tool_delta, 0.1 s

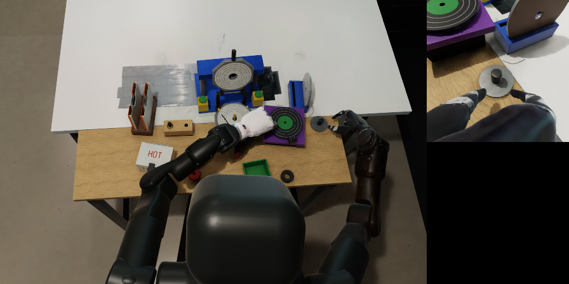R 426 1134 565, -60 72 35, 48 -3 88, 31, tips -19 82 182, -20 131 191, -27 87 128, -44 92 126, -64 97 121. L 196 1107 516, 33 93 16, 82 -37 45, 18, tips -2 106 162, -4 149 168, 13 111 115, 30 104 112, 46 110 111. Camera 1180, 1 92 40, 100 -1 0

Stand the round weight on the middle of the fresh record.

R509498512504502502507t500500500i500500500 L500500500500500500482t500500500i500500500
